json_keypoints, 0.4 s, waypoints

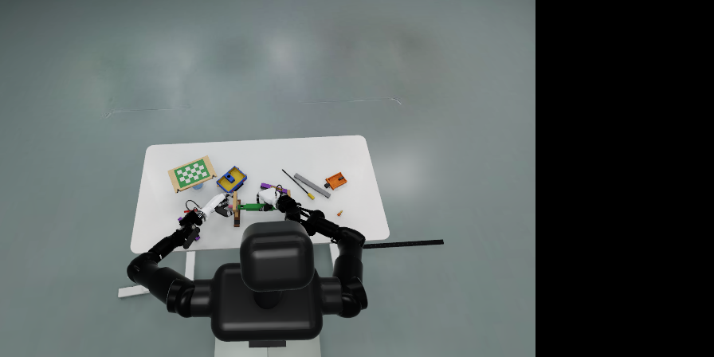R 423 35 58, -19 69 -70, 97 24 -2, 23, tips -45 122 184, -48 168 203, -49 123 148, -68 130 138, -88 137 128. L 422 139 80, 0 -97 -26, 100 0 0, 42, tips 36 105 189, 38 183 200, 43 125 148, 65 130 140, 85 134 133. Camera -90 -7 1309, 47 0 -88, -1 -100 0
{"right": {"points": [445.5, -48.2, 142.0, 402.1, 29.6, 58.6, 444.3, 39.9, 57.7], "thumb": [-44.6, 122.4, 183.7], "index": [-47.6, 168.4, 202.6], "middle": [-49.2, 123.4, 148.5], "ring": [-68.3, 130.0, 137.7], "little": [-87.5, 136.8, 127.8]}, "left": {"points": [421.7, 255.3, 111.3, 453.2, 139.5, 80.1, 390.7, 139.4, 80.1], "thumb": [35.7, 105.0, 189.1], "index": [38.3, 183.0, 200.3], "middle": [43.3, 125.0, 147.6], "ring": [64.6, 130.2, 140.5], "little": [85.4, 134.2, 133.0]}}

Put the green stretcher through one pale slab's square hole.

{"right": {"points": [445.3, -45.6, 142.2, 413.3, 34.8, 58.5, 432.7, 39.6, 58.1], "thumb": [-44.5, 122.2, 183.8]}, "left": {"points": [421.8, 255.8, 111.3, 432.2, 140.0, 80.0, 412.2, 139.9, 80.0], "thumb": [35.7, 104.5, 189.1], "index": [38.3, 183.7, 200.3]}}
